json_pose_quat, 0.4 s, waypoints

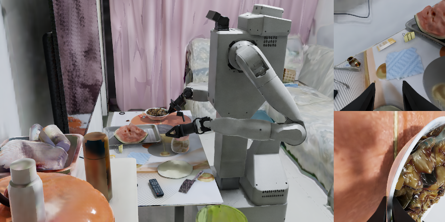R 331 -453 46, 67 -6 -74, 74 -6 67, 6. L 412 198 171, 90 -29 -34, -40 -85 -34, 34. Camera 617 1789 887, -11 -93 -34, -99 12 0
{"right": {"position": [0.331, -0.453, 0.046], "rotation": [0.266, 0.688, 0.631, 0.241], "gripper": 0.006}, "left": {"position": [0.412, 0.198, 0.171], "rotation": [0.017, -0.772, 0.270, -0.576], "gripper": 0.034}}

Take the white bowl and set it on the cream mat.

{"right": {"position": [0.330, -0.452, 0.066], "rotation": [0.266, 0.688, 0.630, 0.241], "gripper": 0.000}, "left": {"position": [0.413, 0.198, 0.171], "gripper": 0.036}}
